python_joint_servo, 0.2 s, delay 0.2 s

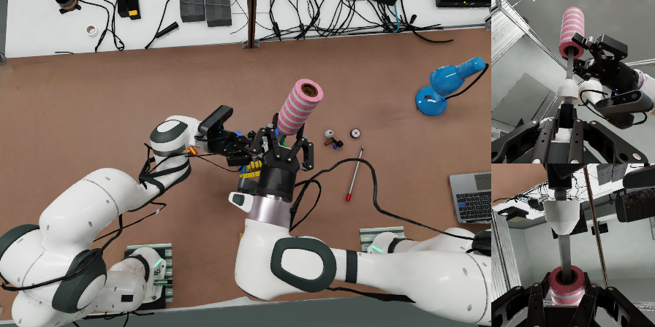R joints 49 5 31 -95 -87 84 -67, 402 -33 640, 95 -29 -11, 31 93 20, 57. L joints -7 12 -23 -122 -107 80 101, 353 10 508, -39 -81 43, -68 57 46, 23. Camera 237 72 1203, 14 -1 -99, -7 -100 0
right.servo_j([0.859, 0.084, 0.542, -1.651, -1.517, 1.463, -1.173])
right.gripper.move(0.057)
left.servo_j([-0.128, 0.209, -0.401, -2.126, -1.867, 1.390, 1.755])
left.gripper.move(0.023)

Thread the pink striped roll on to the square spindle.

right.servo_j([0.885, 0.118, 0.565, -1.721, -1.490, 1.437, -1.072])
right.gripper.move(0.016)
left.servo_j([-0.128, 0.205, -0.401, -2.134, -1.876, 1.389, 1.749])
left.gripper.move(0.000)
